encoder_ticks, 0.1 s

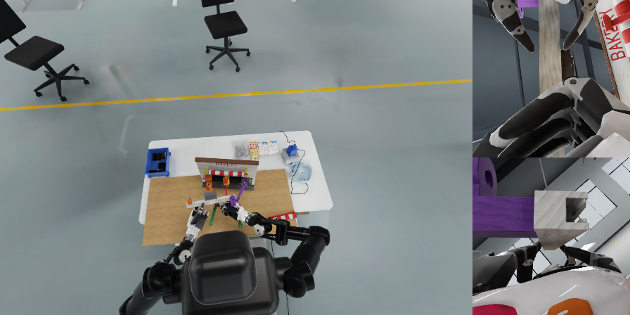R joints 39 -27 17 113 11 -30 7, 325 63 292, 19 90 40, 74 14 -65, 30, tips -25 118 189, -26 169 196, -32 130 140, -50 131 137, -69 135 136. L joints 20 19 -49 -122 14 19 -17, 323 130 305, 67 -41 62, 73 20 -66, 23, tips 25 125 189, 26 170 194, 33 132 138, 50 134 137, 68 137 134. Camera 8 -25 1314, 49 -1 -87, -2 -100 0
2488,1746,2243,3338,2173,1701,2131,30,-25,118,189,-26,169,196,-32,130,140,-50,131,137,-69,135,136,2274,2266,1495,665,2209,2263,1851,23,25,125,189,26,170,194,33,132,138,50,134,137,68,137,134

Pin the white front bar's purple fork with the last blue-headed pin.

2486,1735,2248,3350,2191,1706,2121,37,-25,119,189,-26,168,196,-32,130,140,-50,131,137,-69,135,136,2274,2266,1495,665,2209,2263,1851,0,25,125,189,26,170,195,33,132,138,50,134,137,68,137,134
